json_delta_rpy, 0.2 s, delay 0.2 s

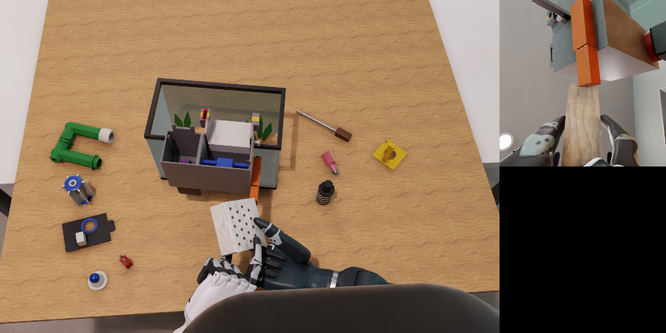R 373 25 165, 55 54 63, 5 73 -68, 33, tips 11 92 174, 12 142 182, -3 97 122, -22 100 124, -41 101 123. L 334 36 170, 97 -18 -15, -4 -74 68, 48, tips -10 89 176, -11 152 186, 4 98 123, 23 100 124, 41 103 123. Camera 109 34 886, 45 -2 -89, -5 -100 0

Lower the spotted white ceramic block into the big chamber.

{"right": {"grip": 0.00}, "left": {"position": {"x": -5.8, "y": 2.1, "z": 0.1}, "grip": 0.55}}
